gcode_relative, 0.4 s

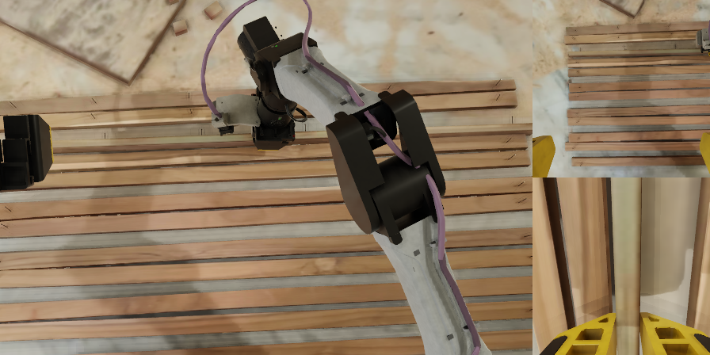R 441 -8 29, -4 17 -98, 100 0 -4, 14. L 276 278 419, 46 0 -89, 0 -100 -1, 94. Camera 55 10 922, 33 -2 -94, -5 -100 0

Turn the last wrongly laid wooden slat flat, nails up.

T1 G91 G1 X18.9 Y-0.8 Z3.9 A-0.2 B-14.1 C-0.1 S9.9
